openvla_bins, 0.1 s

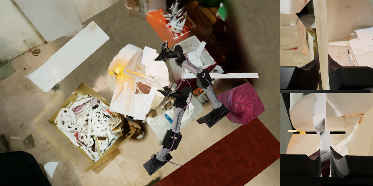R 132 -273 1446, -100 7 0, 2 28 96, 14. L 141 -28 1277, -91 -39 14, 41 -88 25, 17. Camera 1480, 0 -27 -96

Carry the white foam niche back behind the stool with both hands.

129 128 126 125 126 128 0 128 127 126 128 127 128 0
